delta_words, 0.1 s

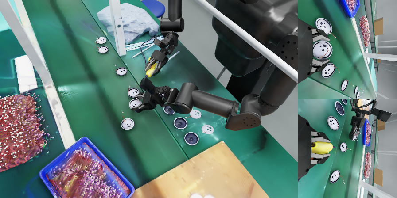R -3 913 859, -57 57 -59, -73 -1 69, 41. L -82 926 649, -80 57 17, 21 0 98, 66. Camera 963, -1 81 59, 100 1 0

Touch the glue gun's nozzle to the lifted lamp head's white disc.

R left 1 down 11 near 1 tipaway 0 close 10 L down 15 near 1 tipright 1 close 10
